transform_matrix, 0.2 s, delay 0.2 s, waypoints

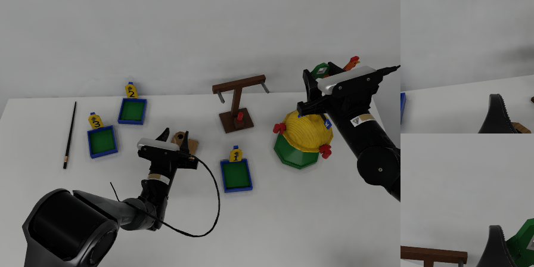R 416 -184 337, 98 19 -11, 21 -97 15, 43. L 409 109 131, 95 -27 -13, -28 -96 0, 44. Camera 18 67 782, 52 -2 -86, -4 -100 0
right matrix: 0.075 0.207 0.975 0.416 0.173 -0.966 0.191 -0.184 0.982 0.155 -0.109 0.337; gripper: 0.043
left matrix: 0.123 -0.277 0.953 0.409 -0.036 -0.961 -0.275 0.109 0.992 0.000 -0.128 0.131; gripper: 0.044

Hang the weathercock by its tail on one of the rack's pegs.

right matrix: 0.164 0.220 0.962 0.453 -0.231 -0.939 0.254 -0.108 0.959 -0.264 -0.104 0.291; gripper: 0.037
left matrix: 0.119 -0.282 0.952 0.409 -0.039 -0.959 -0.279 0.109 0.992 -0.004 -0.126 0.131
